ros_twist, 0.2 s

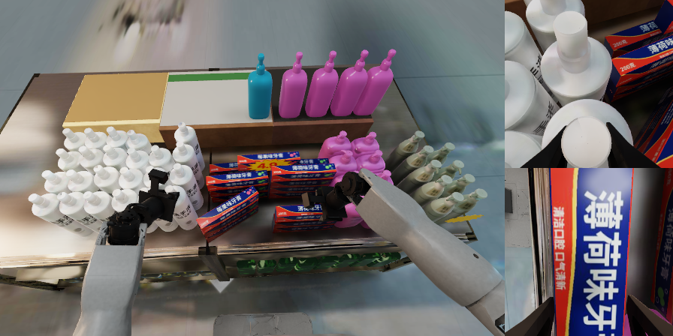R 469 -181 139, 1 26 -97, 100 5 2, 59. L 492 293 245, 72 -24 -65, -31 -95 0, 30. Base. Head 0 58. Camera 161 61 937, 52 -2 -85, -2 -100 1

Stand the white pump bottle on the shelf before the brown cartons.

right_twist: {linear: {x: 0.000, y: 0.000, z: 0.000}, angular: {x: 0.00, y: 0.00, z: 0.00}}
right_gripper: {position: 0.060}
left_twist: {linear: {x: 0.018, y: -0.007, z: 0.038}, angular: {x: 0.00, y: -0.09, z: 0.00}}
left_gripper: {position: 0.008}
cmd_vel: {linear: {x: 0.000, y: 0.000}, angular: {z: 0.00}}
head: {pan: 0.00, tilt: 0.00}
